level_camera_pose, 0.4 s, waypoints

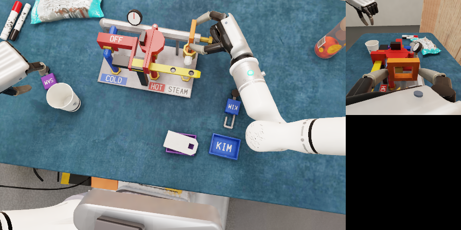R 51 545 326, -95 26 18, 18 0 98, 49, tips -3 63 127, -3 133 134, -9 86 77, -27 85 72, -46 91 69. L -338 565 217, 15 98 14, 71 -21 68, 36, tips -2 67 135, 0 126 143, 10 86 85, 28 87 81, 46 93 78. Camera 755, -1 97 22, 100 1 0
R513636331405526518518500598049t500500500i500500500m500500500r500500500l500500500 L416641304515598514571479568036t500500500i500500500m500500500r500500500l500500500

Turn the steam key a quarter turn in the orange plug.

R513638331405526518518500598000 L416641304515598514571479568042t500501500i500499500
